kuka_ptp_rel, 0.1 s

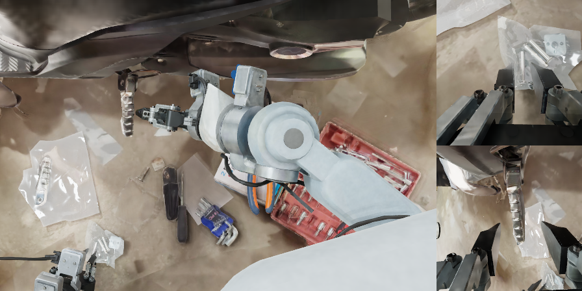R joints -58 76 -5 114 94 -29 54, 432 93 316, 50 58 -64, -8 -71 -70, 43. L joints 96 -56 -25 -89 -11 11 20, 270 296 25, 53 -29 -80, -48 -88 0, 18. Camera 101 63 1217, 26 -7 -96, -27 -96 0

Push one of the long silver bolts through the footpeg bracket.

R: GRIP(42.0)
L: PTP_REL {A1 -0.36, A2 -0.18, A3 0.26, A4 0.64, A5 0.12, A6 -0.35, A7 0.02}
L: GRIP(16.6)
